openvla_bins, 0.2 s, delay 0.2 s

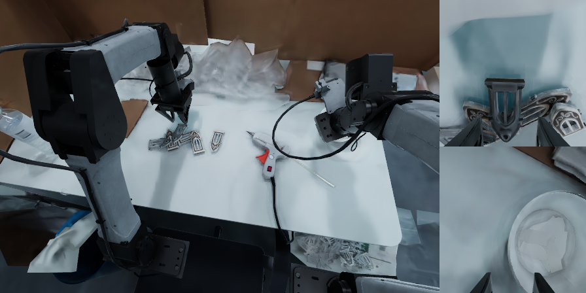R 289 -58 524, 18 -3 98, 92 -36 -18, 31. L -127 -86 617, 8 60 79, 96 17 -23, 41. Camera 556, -9 -44 -89

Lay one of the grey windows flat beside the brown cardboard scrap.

126 128 116 128 128 134 83 128 128 128 128 129 128 105
